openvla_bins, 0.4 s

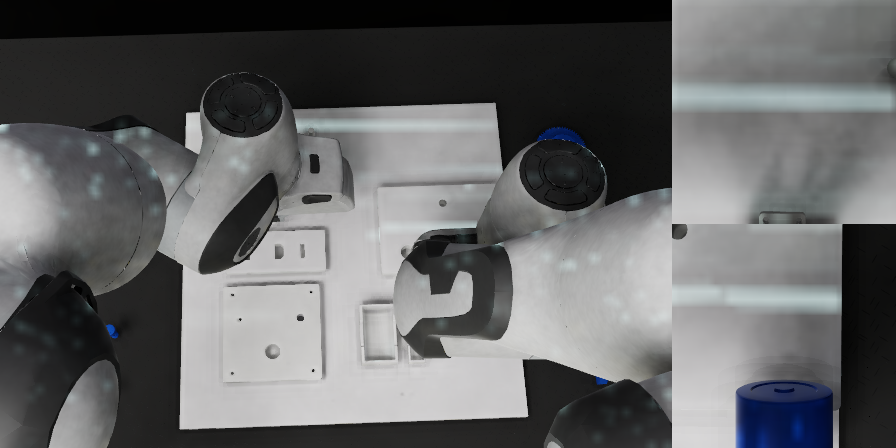R 179 54 984, -1 34 94, 100 -4 3, 31. L -80 -13 1042, 0 33 95, 100 -5 1, 8. Camera 1006, 0 -33 -95

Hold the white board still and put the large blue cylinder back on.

102 148 120 129 128 130 80 128 128 128 128 128 128 5
